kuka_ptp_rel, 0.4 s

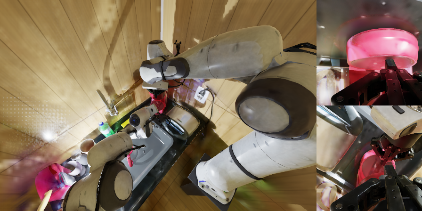R joints -16 0 7 -123 2 121 40, 523 -360 347, -3 4 -100, 79 62 0, 1. L joints -21 68 -34 -81 18 187 26, 566 -381 156, 29 -72 -63, 93 36 1, 0. Camera 150 0 921, 43 -43 -79, -71 -70 0

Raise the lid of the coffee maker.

R: PTP_REL {A1 0.01, A2 -1.45, A3 0.03, A4 1.54, A5 -0.45, A6 -2.58, A7 0.47}
R: GRIP(0.2)
L: PTP_REL {A1 0.00, A2 0.04, A3 -0.02, A4 0.05, A5 0.00, A6 0.00, A7 0.02}
L: GRIP(0.4)
